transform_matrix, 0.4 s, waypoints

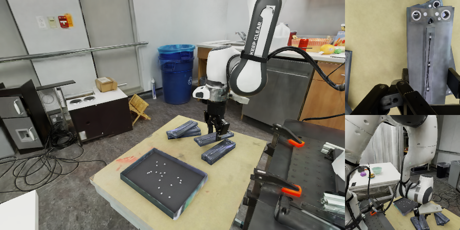R 418 -102 -33, 0 1 -100, -86 52 1, 53. Camera 180 489 398, 54 -70 -47, -81 -59 -4
matrix: -0.516 -0.857 -0.005 0.418 -0.857 0.516 0.009 -0.102 -0.006 0.009 -1.000 -0.033; gripper: 0.053

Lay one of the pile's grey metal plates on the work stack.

matrix: -0.263 -0.965 0.004 0.392 -0.965 0.263 0.003 -0.101 -0.004 -0.003 -1.000 -0.051; gripper: 0.013
